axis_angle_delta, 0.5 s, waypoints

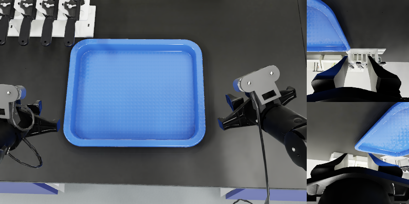R 280 -181 136, 64 29 -71, -42 91 0, 38. L 256 267 128, 73 -7 -68, 7 100 -2, 38. Camera -3 0 846, 35 0 -94, 1 -100 0

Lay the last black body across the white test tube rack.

right position: 0.0 0.0 0.0; gripper: 3.9
left position: -2.8 0.9 -1.1; rotation: 0.38 0.73 -0.57 1.3; gripper: 3.9
